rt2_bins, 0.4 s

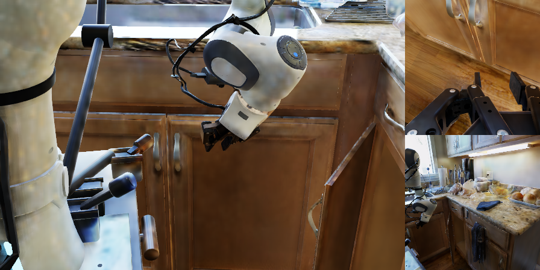R 483 -318 -221, 52 28 -80, 25 -95 -17, 40. Camera -484 -139 323, 87 -13 -47, -15 -99 0

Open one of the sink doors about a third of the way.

0 148 155 116 135 88 116 140
